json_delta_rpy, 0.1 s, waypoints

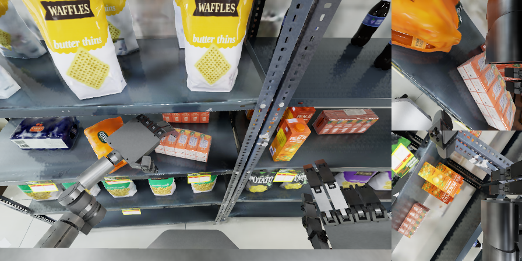R 262 -357 188, 94 -9 -33, -30 24 -92, 96, tips -104 -26 157, -160 -127 151, -139 -150 153, -51 -80 43, -35 -101 41. L 435 147 100, 20 0 -98, 98 0 20, 133, tips -107 20 158, -178 162 136, -156 186 138, -47 83 41, -29 104 40. Base. Head 0 50. Camera 37 -2 706, 65 -1 -76, 0 -100 1

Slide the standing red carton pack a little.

{"right": {"position": {"x": 1.0, "y": 0.4, "z": 0.0}, "rotation": {"roll": 0.3, "pitch": 0.3, "yaw": -0.2}, "grip": 0.58, "thumb": {"thumb_x": 0.2, "thumb_y": 0.7, "thumb_z": 0.3}, "index": {"index_x": -0.1, "index_y": -0.1, "index_z": 0.0}, "little": {"little_x": -0.3, "little_y": -0.2, "little_z": -0.8}}, "left": {"position": {"x": -0.4, "y": 0.4, "z": -0.2}, "rotation": {"roll": 0.1, "pitch": 0.0, "yaw": 0.1}, "grip": 0.78, "thumb": {"thumb_x": 0.2, "thumb_y": -0.7, "thumb_z": 0.2}, "index": {"index_x": -1.1, "index_y": 1.0, "index_z": -0.7}, "ring": {"ring_x": 0.0, "ring_y": 0.0, "ring_z": -0.2}, "little": {"little_x": -0.3, "little_y": 0.2, "little_z": -1.0}}, "base": {"forward": 4.0, "left": -3.1, "turn_left": 0.0}, "head": {"pan": 0.0, "tilt": -0.1}}
